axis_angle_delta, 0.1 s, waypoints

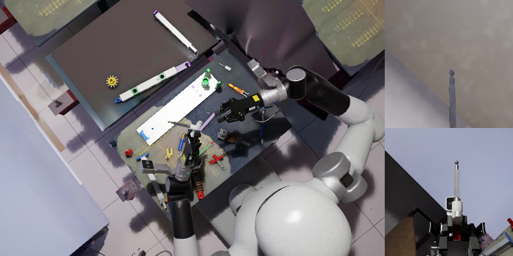R 364 -77 310, 30 95 -3, 72 -24 -65, 23. L 376 13 286, 39 -63 67, -72 25 65, 14. Camera 329 67 1302, 6 -5 -100, -63 -77 0

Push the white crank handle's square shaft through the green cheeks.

right position: -0.1 -0.4 -0.1; rotation: -0.56 0.81 0.15 0.8; gripper: 2.3
left position: -0.1 -0.1 0.0; rotation: -0.26 0.96 0.06 0.4; gripper: 0.0
